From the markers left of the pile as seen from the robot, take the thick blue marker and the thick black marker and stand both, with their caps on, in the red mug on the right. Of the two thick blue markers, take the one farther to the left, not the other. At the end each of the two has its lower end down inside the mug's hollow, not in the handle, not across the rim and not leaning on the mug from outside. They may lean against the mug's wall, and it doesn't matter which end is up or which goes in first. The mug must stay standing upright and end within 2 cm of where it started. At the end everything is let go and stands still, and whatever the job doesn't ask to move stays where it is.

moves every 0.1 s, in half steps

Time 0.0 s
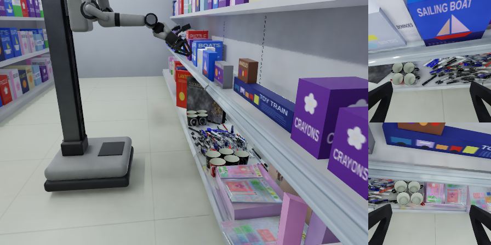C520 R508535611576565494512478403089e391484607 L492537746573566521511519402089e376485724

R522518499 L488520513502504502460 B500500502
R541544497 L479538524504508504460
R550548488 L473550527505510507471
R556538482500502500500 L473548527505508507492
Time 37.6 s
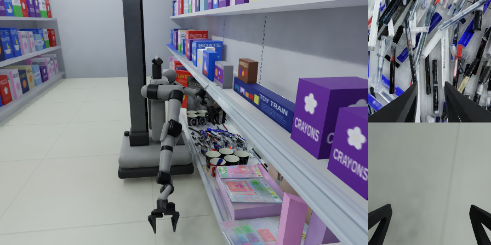C520 R480721505512566425408479467089e486634606 L561679741532585458415506448030e472619802

L510508574518488504500
L514504575520488505500
L515502579520486505500
L514502575520488505500
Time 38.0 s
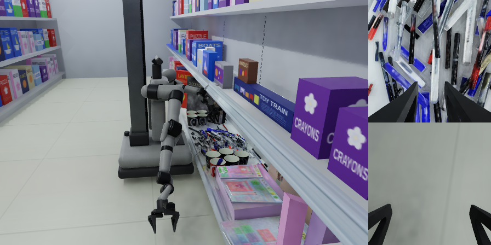C520 R480721505512566425408479467089e486634606 L563680756533590472420511441030e472615803

L510506576520488505500
L510504574522488505500
L506508572521486507500
L509506570519486507500
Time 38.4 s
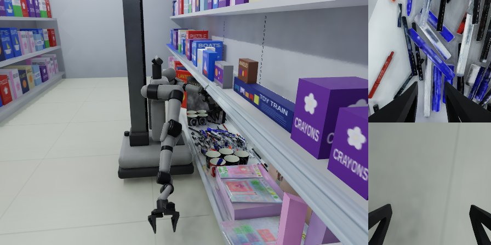C520 R480721505512566425408479467089e486634606 L565682772531595491426519436030e474612803

L511504566519488507500
L511504566519488507500
L511504564517488506500
L511504566520486505500
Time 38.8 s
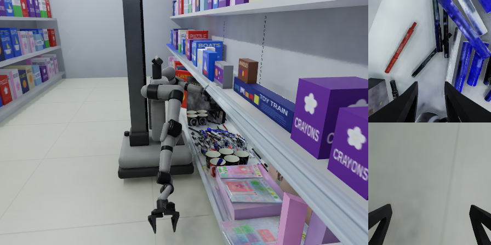C520 R480721505512566425408479467089e486634606 L567683787528596508431526432030e477611802

L511504566520486505500
L511504564519488507500
L510502560517488506500
L512500548514490504500
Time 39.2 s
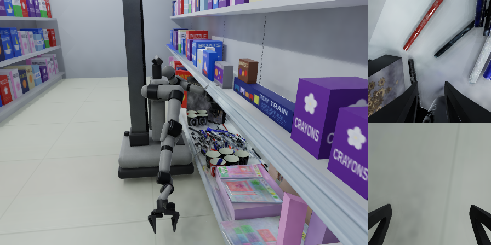C520 R480721505512566425408479467089e486634606 L569684801523594525437534430030e481610800

L509502536510492503500
L504504519504496503500
L502504514504496503500
L504502517506496503500
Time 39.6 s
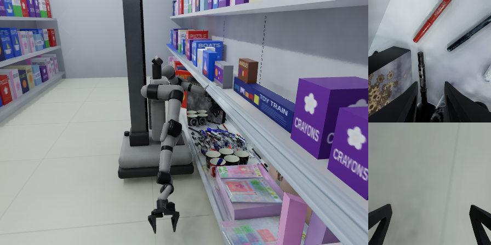C520 R480721505512566425408479467089e486634606 L570684807521593531439537429030e483610799

L504502519506496503500
L504502513
L502502512502498502500
L502502512503496505500
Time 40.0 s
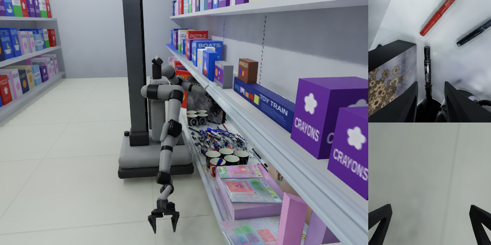C520 R480721505512566425408479467089e486634606 L570685811519592535441539429030e484610798

L505502511
L505502507502498502500
L501500506
hold
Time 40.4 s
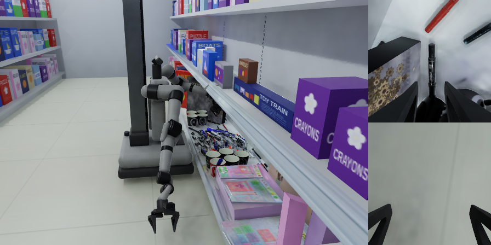C520 R480721505512566425408479467089e486634606 L571685813517591537441540429030e486610797

L501502496
L501502496
L501502496
hold
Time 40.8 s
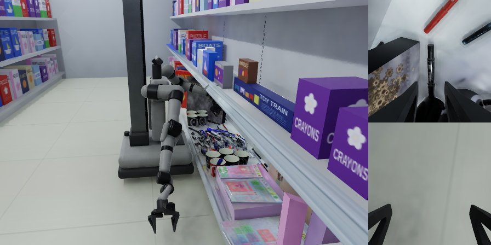C520 R480721505512566425408479467089e486634606 L571685812517592536441539429030e486610797

hold
hold
L504516503
L507530509500498500500
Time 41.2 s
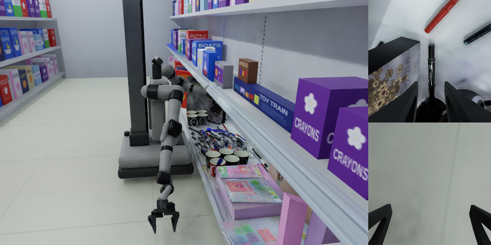C520 R480721505512566425408479467089e486634606 L571686813516592537441539429030e486611796

L511544512500496498500
L511552512
L510554514
L512550514500498500500
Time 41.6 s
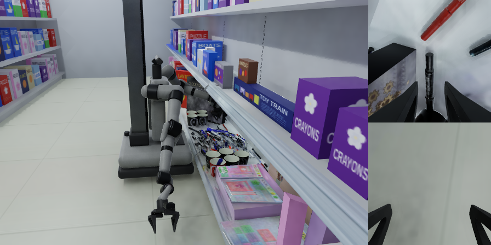C520 R480721505512566425408479467089e486634606 L573695816515592536442538428030e489616793

L509528509
L508524503
L511526508
L505522509
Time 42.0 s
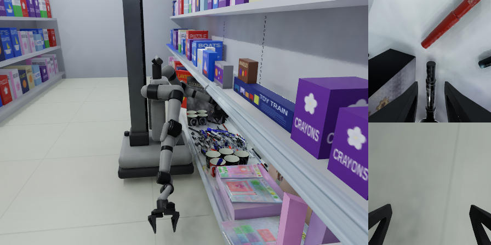C520 R480721505512566425408479467089e486634606 L574700817515592536443538427030e491619791

L501522506
L507518507
L505516509
L505514505
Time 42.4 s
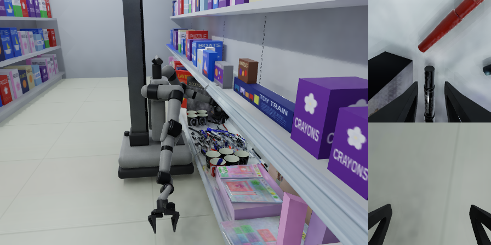C520 R480721505512566425408479467089e486634606 L574703818515592536443538427030e492621789

L505514505
L505516507
L503514506
L503512506
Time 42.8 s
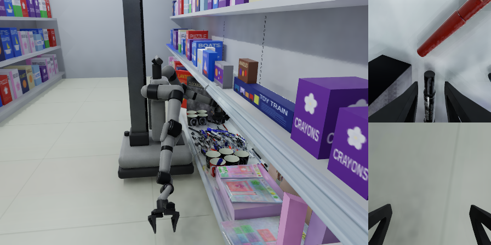C520 R480721505512566425408479467089e486634606 L575706819515592536443538427030e493622788

L505510505501500496486
L503510505500500498486
L501508504502500498477
L502504500500500498484
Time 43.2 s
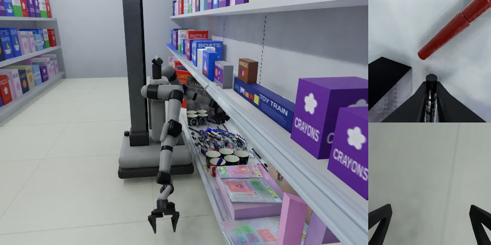C520 R480721505512566425408479467089e486634606 L575707820515592536443538427011e494623787

L502502500500500498489
L502504500500500498489
L502502502500500498489
hold
hold
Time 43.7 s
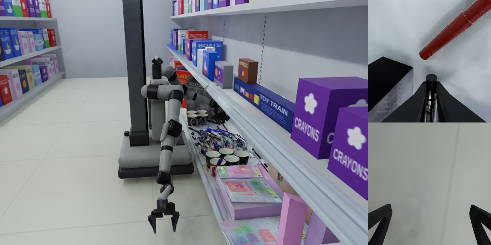C520 R480721505512566425408479467089e486634606 L576707820516592537443539428011e493623788

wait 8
L501498494
L503494490
L508480483
L511470477
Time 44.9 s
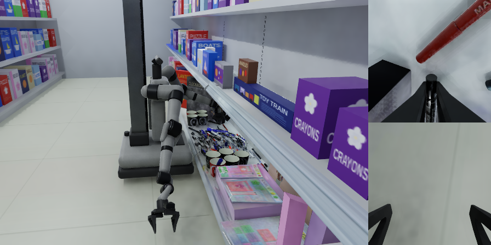C520 R480721505512566425408479467089e486634606 L576705817516592537443539428011e494623788

L521456465
L526444461
L526442455
L525444453
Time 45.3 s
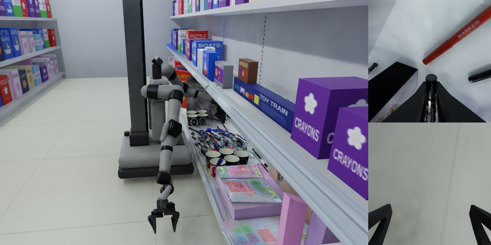C520 R480721505512566425408479467089e486634606 L580696810516591537443540428011e496618787

L523448447494502499490
L520450444490504499490
L514454443488506496490
L510456443486508496490
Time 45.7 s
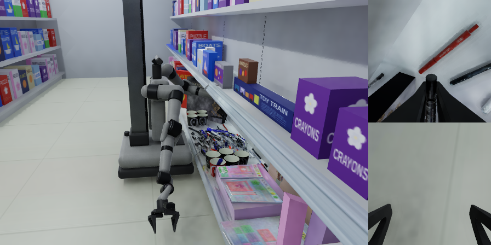C520 R480721505512566425408479467089e486634606 L585686797521593529441536428011e497615788

L501464446482508496490
L497466445480510495490
L494470441475512494490
L488478442473514494490
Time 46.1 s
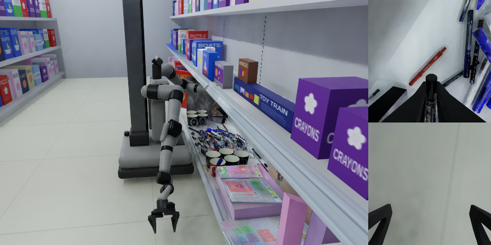C520 R480721505512566425408479467089e486634606 L586679783528595512436528429011e493613792

L484486441471516494490
L484488439469516494490
L484488439469516494490
L484486437471518494490
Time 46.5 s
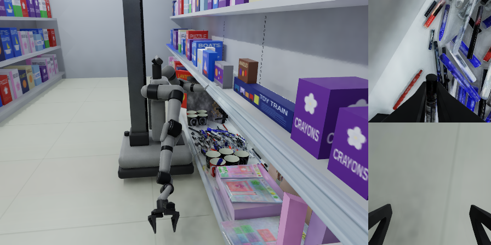C520 R480721505512566425408479467089e486634606 L584674769534593487428517433011e486616796

L483488435471518494490
L483486435469518494490
L485488435471518494490
L483488435471516494490
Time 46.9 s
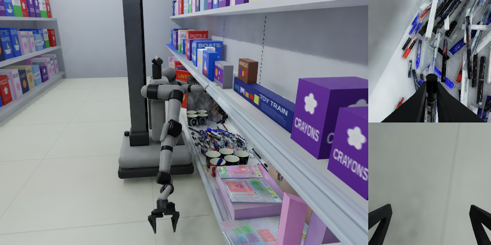C520 R480721505512566425408479467089e486634606 L581670755537585462420508440011e481619798

L483486433471516494490
L483486435473516494490
L483488435475516494490
L483486431475516494490
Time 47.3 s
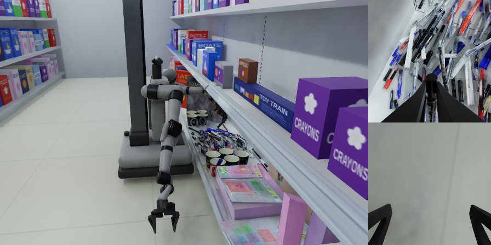C520 R480721505512566425408479467089e486634606 L579667741537574443414502448011e478624798

L483486431476514495490
L481484429476514495490
L481482429476514495490
L483482431478512495490
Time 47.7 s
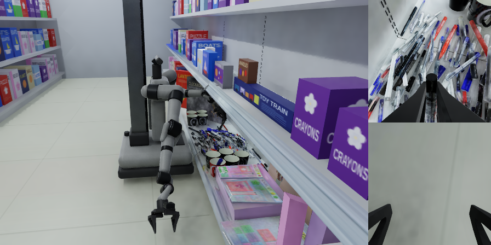C520 R480721505512566425408479467089e486634606 L575664728534562429410499456011e477629796

L483482429480512495490
L482484427482512496490
L480486427484512498490
L478486426484510498490
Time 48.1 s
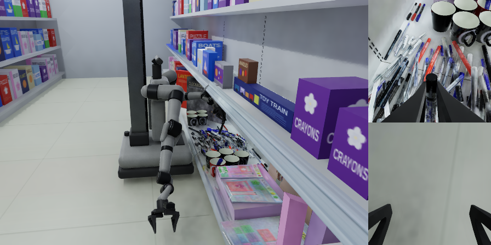C520 R480721505512566425408479467089e486634606 L572660714529552420407497464011e478634792

L481482429484508496490
L480484429486508496490
L479486431488508496490
L479486431490506497490
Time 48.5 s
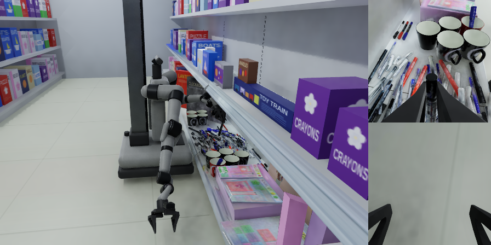C520 R480721505512566425408479467089e486634606 L567657699526543413405496470011e479639788

L481486433490504497490
L479486431492506497490
L479488433494504497490
L479488433494504497490
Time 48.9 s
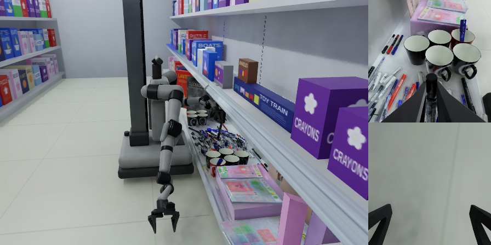C520 R480721505512566425408479467089e486634606 L563654685524537410404497473011e481643783

L479486433494504497490
L479490435
L477490434
L477486432498502500490
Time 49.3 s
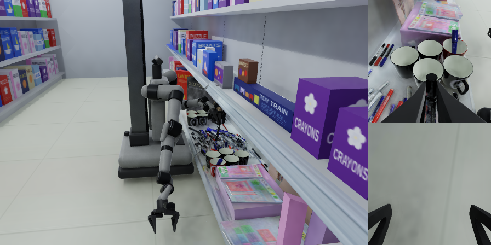C520 R480721505512566425408479467089e486634606 L557652672522535409403496475011e483646776

L477486432
L479490435
L479492435500500498490
L481492435
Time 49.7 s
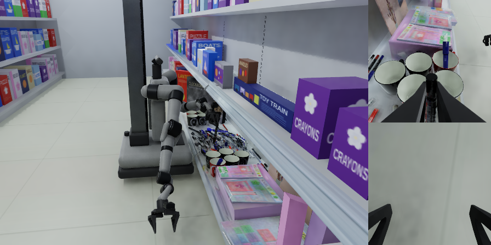C520 R480721505512566425408479467089e486634606 L552649658522533408403496475011e486649768

L478494436500502500490e524504461
L479494435e522504461
L484494441
L483494447500500500490
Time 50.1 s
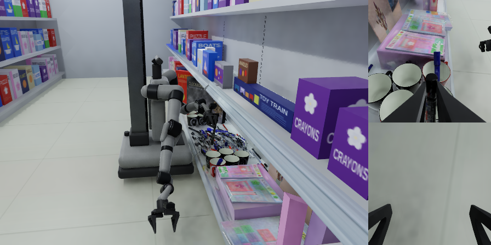C520 R480721505512566425408479467089e486634606 L547647646521532408403496476011e490650760

L487498460
L493506477
L495508481
L496508481502500500490
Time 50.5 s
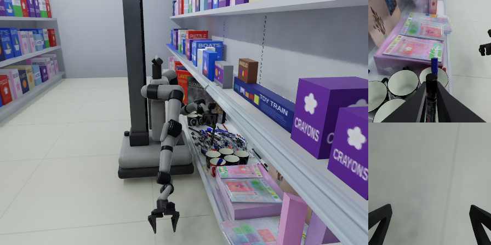C520 R480721505512566425408479467089e486634606 L546645640522531407403496476011e491651756

L491506479
L494508483
L496506485
L496508485
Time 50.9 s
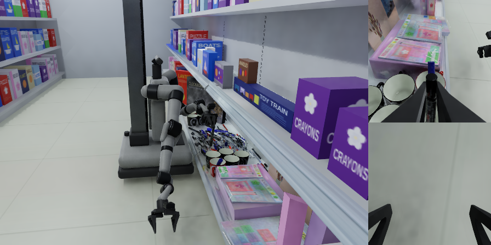C520 R480721505512566425408479467089e486634606 L545645637521530407403496476011e491651753

L494508485
L494508485
L497510492
L501512496
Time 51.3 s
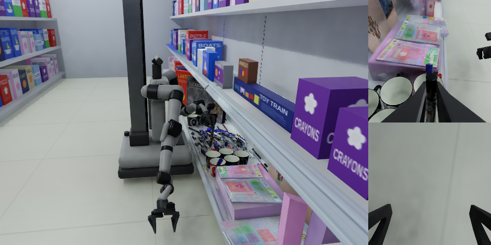C520 R480721505512566425408479467089e486634606 L544644635521530407403496477011e492651751

L500512498
L500510498
L500510500
L498512500
L500510500
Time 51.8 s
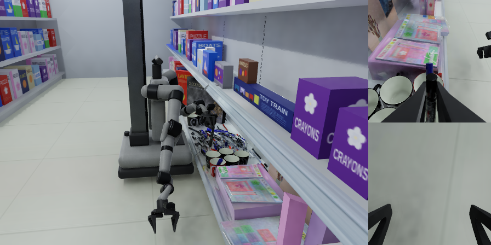C520 R480721505512566425408479467089e486634606 L544645635521531407403496476011e492651751

L500506500
hold
hold
hold
L508502483
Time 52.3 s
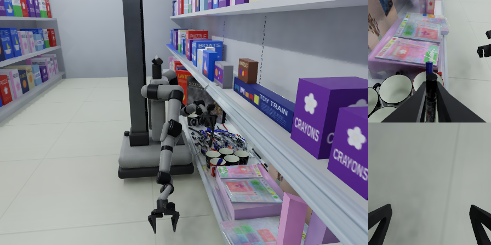C520 R480721505512566425408479467089e486634606 L544646634521532408403496476011e492651750

L515502468
L519500450
L520496442
L525492437
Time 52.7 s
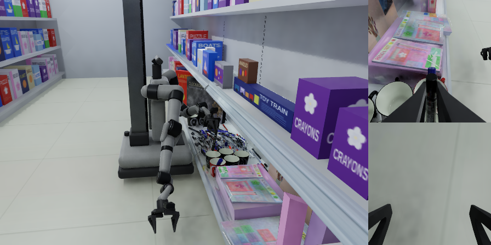C520 R480721505512566425408479467089e486634606 L548648625521533408403495476011e496650742

L525490433
L525492433
L521492432
L521498434
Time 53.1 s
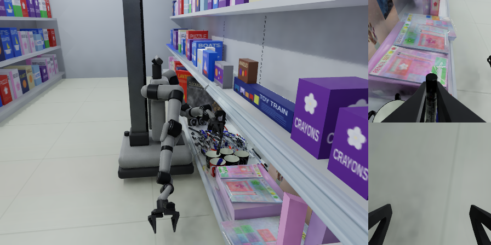C520 R480721505512566425408479467089e486634606 L554648612523533408403496475011e500646730

L521502434
L513520451
L504534468
L498550484
